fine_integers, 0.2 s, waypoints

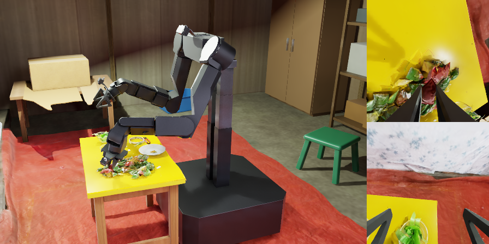R 613 -260 222, 85 -6 -53, 1 -99 13, 99. L 623 189 56, 16 -31 -94, 75 -57 32, 19. Base. Camera 834 1692 807, -33 -88 -34, -94 35 0
61345,-25997,22219,26537,1028,14672,9939,62347,18885,5644,25077,12076,173,1934,0,0,0

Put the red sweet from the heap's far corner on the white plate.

61377,-25974,22229,26506,1035,14712,9939,62209,19102,8317,26105,10369,653,1438,-74,6,8
